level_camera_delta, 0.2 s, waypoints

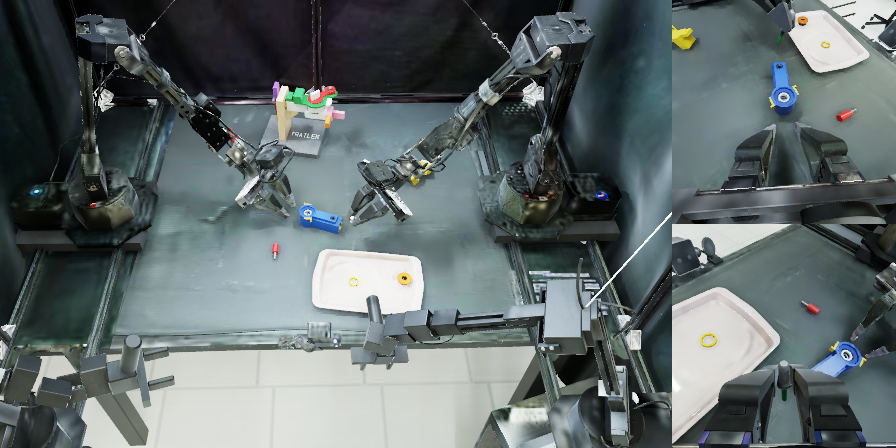R 46 938 819, -72 61 -33, -55 -22 80, 8. L -109 986 897, 69 65 -33, -42 -1 -91, 28. Camera 1017, 0 76 65, 100 0 0

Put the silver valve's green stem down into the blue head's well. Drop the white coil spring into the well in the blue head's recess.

R465485506487496510492 L500500500500500500501
